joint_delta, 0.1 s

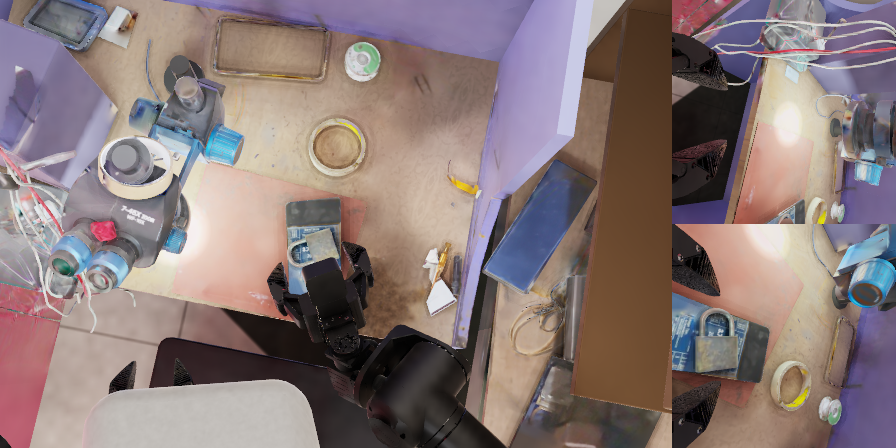R joints -4 -37 51 -123 -46 38 -36, 349 -13 48, 63 36 -68, 49 -87 0, 92. L joints 43 41 -52 -121 18 -18 70, 140 175 66, 80 20 -57, 25 -97 0, 57. Camera 197 -81 1254, 16 3 -99, 19 -98 0

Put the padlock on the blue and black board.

R542443454413448507449501 L500500500500500500500501
